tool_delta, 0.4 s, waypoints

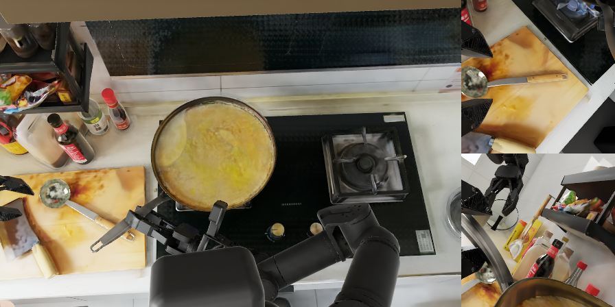R -220 1009 255, -89 -2 47, 23 86 46, 39. L -487 991 278, 48 87 8, -52 36 -77, 54. Camera 1211, 1 93 38, 100 -1 0

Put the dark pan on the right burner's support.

R580536375501504499461 L500500500500500500501
